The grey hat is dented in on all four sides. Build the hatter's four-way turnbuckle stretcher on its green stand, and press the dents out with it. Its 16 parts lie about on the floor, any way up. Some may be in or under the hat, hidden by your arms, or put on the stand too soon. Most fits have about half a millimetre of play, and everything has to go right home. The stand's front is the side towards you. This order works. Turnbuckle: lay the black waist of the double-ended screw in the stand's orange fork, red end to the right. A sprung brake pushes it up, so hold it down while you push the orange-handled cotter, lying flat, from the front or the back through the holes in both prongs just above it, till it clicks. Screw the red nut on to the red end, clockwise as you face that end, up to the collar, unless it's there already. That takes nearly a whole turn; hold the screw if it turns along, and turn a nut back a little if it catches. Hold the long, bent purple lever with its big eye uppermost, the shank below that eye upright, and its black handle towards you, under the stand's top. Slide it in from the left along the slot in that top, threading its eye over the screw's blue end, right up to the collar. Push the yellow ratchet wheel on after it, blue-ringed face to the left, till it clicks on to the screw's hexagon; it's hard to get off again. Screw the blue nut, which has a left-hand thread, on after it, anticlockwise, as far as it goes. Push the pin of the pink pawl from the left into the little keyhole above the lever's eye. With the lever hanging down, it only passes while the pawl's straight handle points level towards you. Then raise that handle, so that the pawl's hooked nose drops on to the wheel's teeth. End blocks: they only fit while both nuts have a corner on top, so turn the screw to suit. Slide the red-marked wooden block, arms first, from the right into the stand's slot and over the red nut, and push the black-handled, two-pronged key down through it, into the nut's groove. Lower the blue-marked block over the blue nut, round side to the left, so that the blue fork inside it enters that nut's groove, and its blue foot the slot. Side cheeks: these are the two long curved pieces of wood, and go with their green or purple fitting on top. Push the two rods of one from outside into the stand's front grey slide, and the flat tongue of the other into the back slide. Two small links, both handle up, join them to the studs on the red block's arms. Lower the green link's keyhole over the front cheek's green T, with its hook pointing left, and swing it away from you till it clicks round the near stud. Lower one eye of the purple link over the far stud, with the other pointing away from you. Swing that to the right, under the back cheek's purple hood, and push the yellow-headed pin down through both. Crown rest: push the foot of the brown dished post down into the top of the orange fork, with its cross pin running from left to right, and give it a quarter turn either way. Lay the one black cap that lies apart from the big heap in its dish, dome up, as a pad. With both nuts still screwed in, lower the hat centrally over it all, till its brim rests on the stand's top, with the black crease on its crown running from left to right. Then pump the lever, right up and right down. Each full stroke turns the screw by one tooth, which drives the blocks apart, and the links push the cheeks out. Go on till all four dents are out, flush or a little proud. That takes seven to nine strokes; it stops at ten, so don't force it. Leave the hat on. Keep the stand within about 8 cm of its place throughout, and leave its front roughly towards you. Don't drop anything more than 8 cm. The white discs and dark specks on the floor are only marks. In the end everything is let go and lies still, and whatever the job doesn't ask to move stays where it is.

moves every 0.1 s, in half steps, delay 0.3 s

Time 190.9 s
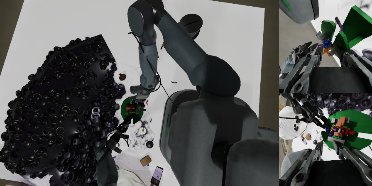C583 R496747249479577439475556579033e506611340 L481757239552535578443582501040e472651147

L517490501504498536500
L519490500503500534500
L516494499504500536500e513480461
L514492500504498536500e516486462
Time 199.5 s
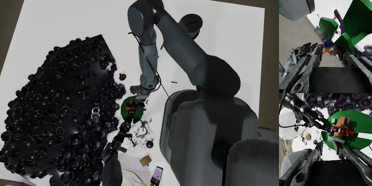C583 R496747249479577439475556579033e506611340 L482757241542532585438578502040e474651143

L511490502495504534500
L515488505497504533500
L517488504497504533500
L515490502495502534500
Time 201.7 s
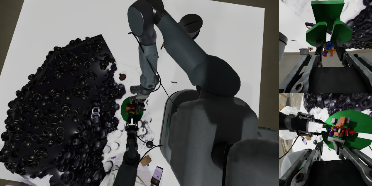C583 R496747249479577439475556579033e506611340 L484756241496565576400495499040e470633135

L500502507
L500506512503500501500
L500508514
L499508513504500502500
L498504511
L499502503500500500460
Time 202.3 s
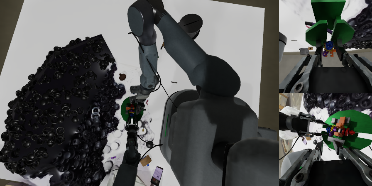C583 R496747249479577439475556579033e506611340 L484757243496564577400496499040e470634135

L499498503500500500460
L499498503500500500473
L504498502502500499475
L504498502502500499475
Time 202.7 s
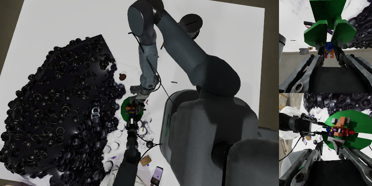C583 R496747249479577439475556579033e506611340 L484758244496563577400495499027e470635136

L501498502500500500475
L501498502500502486490
L502498503498502471490
L499498503497504466490
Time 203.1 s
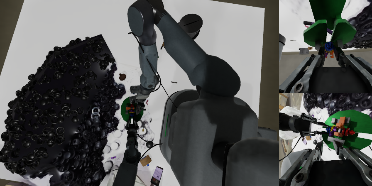C583 R496747249479577439475556579033e506611340 L484758244496563577400495499026e470635137

L500496504499504468490
L499498503499504468490
L498498504497502466490
L498498504497502466490
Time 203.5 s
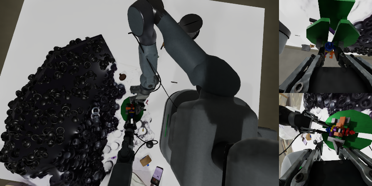C583 R496747249479577439475556579033e506611340 L485757244510564576401516500026e469633137

L498500504500502467490
L498500504500502467490e504530510
L497502502500500467490e505534511
L498500504502500466490
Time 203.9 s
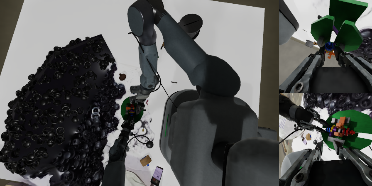C583 R496747249479577439475556579033e506611340 L485757244527560575409541501026e469635140

L498502501500500467490
L498502501500500467490
L498504501500500467490
L498504501500502467490
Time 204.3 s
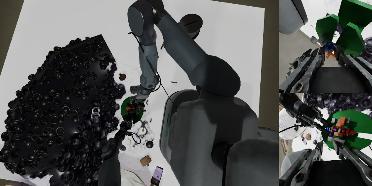C583 R496747249479577439475556579034e506611340 L485757245542551575422563502026e469641143

L497504499500502467490
L497504499500500467490
L497504499499500465490
L497504499499500479490
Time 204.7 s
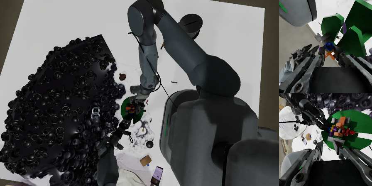C583 R496747249479577439475556579034e506611340 L485756245554538575441580502026e471649150

L496506498
hold
hold
hold
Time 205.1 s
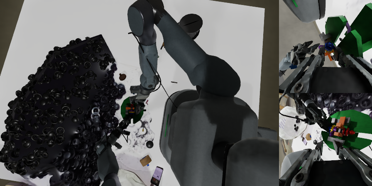C583 R496747249479577439475556579034e506611340 L485757245561527575457590502026e473658157

hold
hold
L500500500500500500514
L500500500500500500509
L500500500500500500507
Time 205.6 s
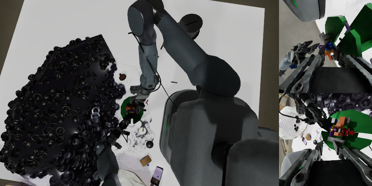C583 R496747249479577439475556579034e506611340 L485757245561527575457590502026e473658157

hold
hold
hold
hold
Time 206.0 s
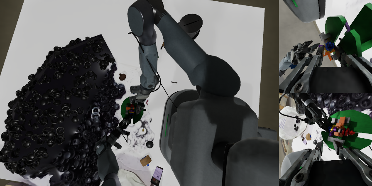C583 R496747249479577439475556579034e506611339 L485757245561527575457590502034e473658157

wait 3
R522508512508492502500
R544514524517482501500
R555516531523478499500
R553516535524476501500
R552524533520476502500e480496480
R546534532520478502500e480510480
R540544534521478503500
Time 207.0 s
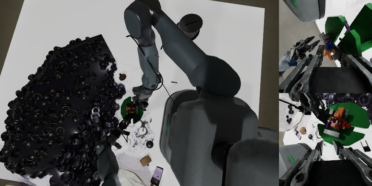C583 R503751254485584448464545582034e502608336 L485757245561527575457590502034e473658157

R539544532519476504500
R534546535519476507500
R528548537520474509500
R524548534519472512500
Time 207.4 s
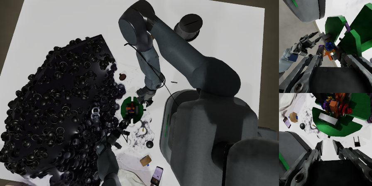C583 R512758261490591459449531580034e497610330 L485757245561527575457590502034e473658157

R519548530517472513500e480546468
R516554525515476512500e487558473
R509558518513478513500
R506540510507486507500
